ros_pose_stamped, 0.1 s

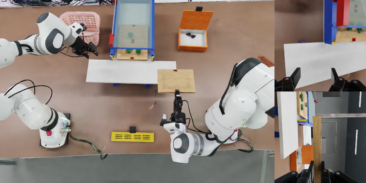R 89 -214 258, 100 -6 -1, 1 0 100, 16. L 342 263 257, -2 -43 -90, -4 -90 43, 66. Camera -304 -4 1267, 38 1 -93, -2 -100 -1
right_pose: {position: {x: 0.0891, y: -0.2141, z: 0.2576}, orientation: {x: 0.515, y: 0.490, z: 0.482, w: 0.512}}
right_gripper: {position: 0.0163}
left_pose: {position: {x: 0.3419, y: 0.2626, z: 0.2572}, orientation: {x: 0.975, y: -0.019, z: -0.004, w: 0.220}}
left_gripper: {position: 0.0656}

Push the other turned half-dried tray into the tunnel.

right_pose: {position: {x: 0.0891, y: -0.2141, z: 0.2575}, orientation: {x: 0.515, y: 0.490, z: 0.482, w: 0.512}}
right_gripper: {position: 0.0003}
left_pose: {position: {x: 0.3300, y: 0.2796, z: 0.2650}, orientation: {x: 0.967, y: -0.027, z: -0.006, w: 0.254}}
left_gripper: {position: 0.0654}
